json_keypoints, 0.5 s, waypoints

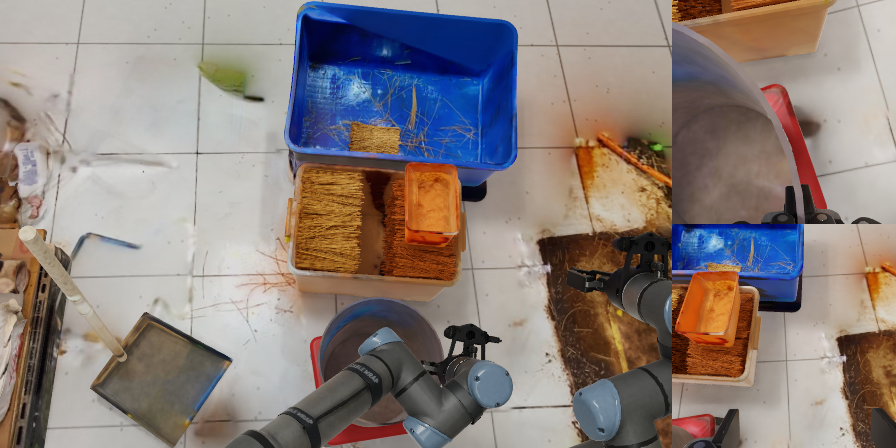R 373 -372 690, 52 1 -86, -2 -100 -2, 88. L 252 -131 407, 27 6 -96, -16 -98 -10, 7. Camera -3 185 1791, 39 -7 -92, -2 -100 6
{"right": {"points": [310.7, -373.3, 793.0, 374.2, -318.7, 691.6, 371.6, -426.2, 689.1]}, "left": {"points": [219.8, -137.9, 522.9, 249.6, -144.2, 406.0, 254.0, -118.0, 408.8]}}

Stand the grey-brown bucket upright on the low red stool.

{"left": {"points": [214.4, -141.2, 495.5, 245.0, -144.5, 379.1, 248.3, -124.7, 381.2]}}
